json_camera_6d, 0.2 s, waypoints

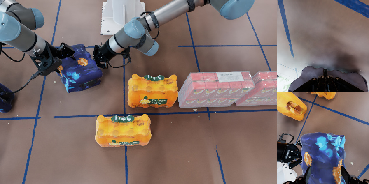R -315 -118 784, 25 23 94, -80 60 7, 88. L -228 -143 894, -71 37 60, 36 92 -14, 0. Camera 791, 5 -42 -90
{"right": {"position": [-0.315, -0.118, 0.784], "rotation": [0.549, 0.769, -0.327, -0.799, 0.598, 0.066], "gripper": 0.088}, "left": {"position": [-0.228, -0.143, 0.894], "rotation": [0.606, -0.121, 0.787, 0.362, 0.922, -0.137], "gripper": 0.000}}

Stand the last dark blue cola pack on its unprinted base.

{"right": {"position": [-0.281, -0.149, 0.773], "rotation": [0.563, 0.760, -0.323, -0.821, 0.560, -0.114], "gripper": 0.087}, "left": {"position": [-0.220, -0.144, 0.904], "rotation": [0.567, -0.072, 0.821, 0.349, 0.923, -0.160], "gripper": 0.000}}
